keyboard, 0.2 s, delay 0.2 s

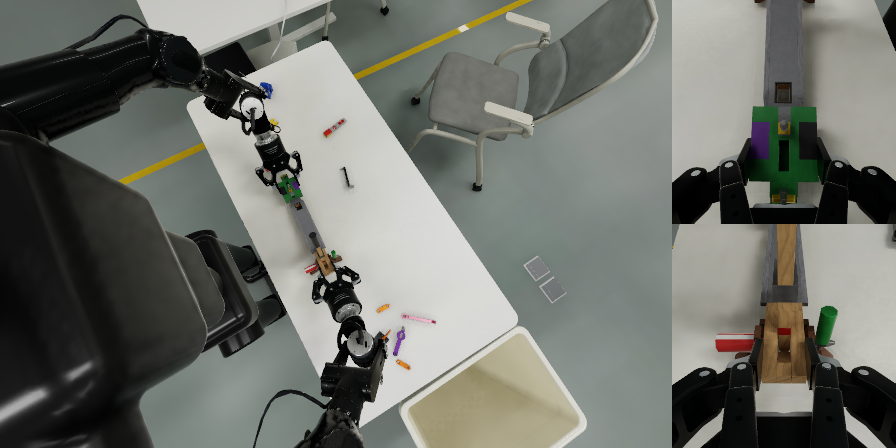R -26 774 56, -33 64 69, 90 0 43, 35. L -150 800 313, 28 76 -58, -90 0 -44, 59. Camera 846, 0 97 23, 100 0 0

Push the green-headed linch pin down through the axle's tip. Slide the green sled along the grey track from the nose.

R> x6 L> f3 i1 x13
